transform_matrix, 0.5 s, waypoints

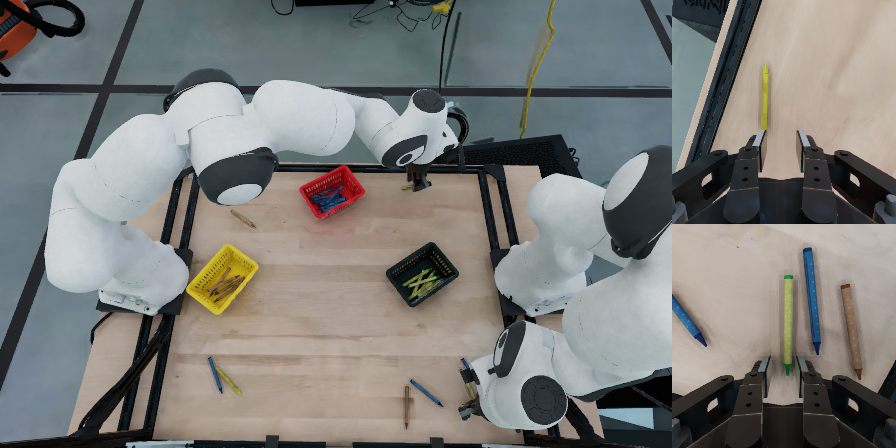R -290 -312 21, 0 0 -100, 33 -94 0, 23. L 278 -204 70, 2 -7 -100, -94 -35 0, 28. Camera -312 4 1016, 44 1 -90, 1 -100 -1
right matrix: 0.945 0.328 -0.002 -0.290 0.328 -0.945 0.000 -0.312 -0.002 -0.001 -1.000 0.021; gripper: 0.023
left matrix: 0.352 -0.936 0.025 0.278 -0.933 -0.353 -0.074 -0.204 0.078 0.003 -0.997 0.070; gripper: 0.028

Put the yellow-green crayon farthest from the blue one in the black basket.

left matrix: 0.326 -0.945 0.039 0.305 -0.938 -0.328 -0.114 -0.218 0.121 0.001 -0.993 0.041
